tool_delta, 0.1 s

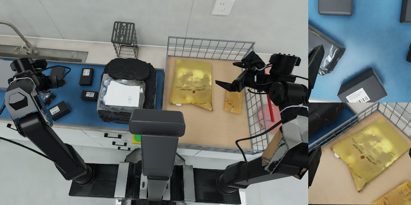R 279 585 384, -61 50 62, 71 0 70, 106. L -480 751 437, -6 86 51, 100 2 8, 106. Camera 936, 0 91 41, 100 0 0

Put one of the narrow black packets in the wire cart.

R499499501500500500500 L547463539497498503500
